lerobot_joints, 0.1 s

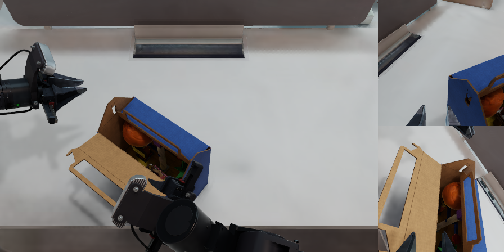R joints 71 85 80 -26 29 -19, 226 81 300, 68 56 -47, 73 -47 49, 26. L joints 13 109 104 -49 66 54, 470 254 276, 44 -83 -35, -88 -47 0, 20. Camera -3 10 867, 53 1 -85, 1 -100 -1
{"right_j1.pos": 71.4, "right_j2.pos": 85.0, "right_j3.pos": 80.0, "right_j4.pos": -26.2, "right_j5.pos": 28.6, "right_j6.pos": -19.2, "right_grip.pos": 29, "left_j1.pos": 13.3, "left_j2.pos": 109.0, "left_j3.pos": 103.6, "left_j4.pos": -48.9, "left_j5.pos": 66.1, "left_j6.pos": 54.0, "left_grip.pos": 23}

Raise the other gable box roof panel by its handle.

{"right_j1.pos": 77.9, "right_j2.pos": 87.3, "right_j3.pos": 78.8, "right_j4.pos": -22.5, "right_j5.pos": 40.1, "right_j6.pos": -24.6, "right_grip.pos": 30, "left_j1.pos": 13.3, "left_j2.pos": 109.0, "left_j3.pos": 103.6, "left_j4.pos": -48.9, "left_j5.pos": 66.1, "left_j6.pos": 54.0, "left_grip.pos": 22}
